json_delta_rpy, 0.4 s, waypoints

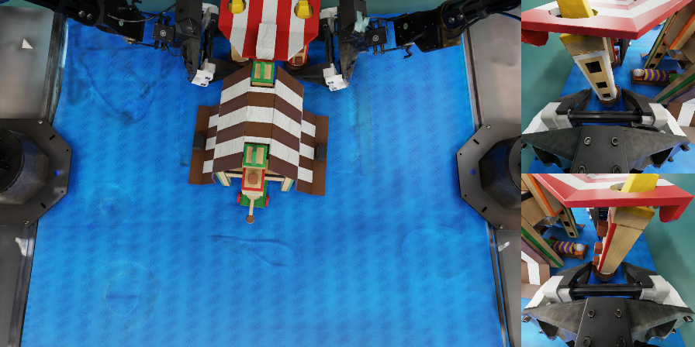R 236 -62 20, -3 92 -40, 100 3 1, 62. L 245 51 19, -2 -91 -41, -100 2 0, 62. Camera -138 9 678, 20 0 -98, 1 -100 0

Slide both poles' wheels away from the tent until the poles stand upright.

{"right": {"position": {"x": 13.6, "y": -1.0, "z": -2.2}, "rotation": {"roll": -0.1, "pitch": 0.7, "yaw": -0.7}, "grip": 1.00}, "left": {"position": {"x": 13.7, "y": 1.3, "z": -0.6}, "rotation": {"roll": -0.1, "pitch": 0.4, "yaw": 1.3}, "grip": 1.00}}
